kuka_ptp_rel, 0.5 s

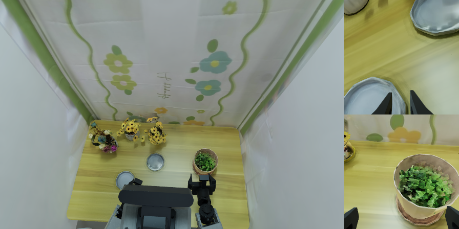R joints 45 -15 8 143 -11 -32 -15, 339 -184 204, 89 6 -44, 7 -100 0, 89. L joints -44 14 -11 -126 -16 29 -3, 326 170 54, 82 -6 -58, -30 -90 -33, 18. Camera 64 -33 1323, 49 1 -87, 5 -100 2

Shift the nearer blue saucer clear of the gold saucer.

R: PTP_REL {A1 0.14, A2 -0.69, A3 0.18, A4 0.18, A5 -0.63, A6 0.15, A7 -0.78}
R: GRIP(90.0)
L: PTP_REL {A1 1.82, A2 -0.62, A3 0.64, A4 0.29, A5 2.42, A6 1.23, A7 2.08}
L: GRIP(19.5)
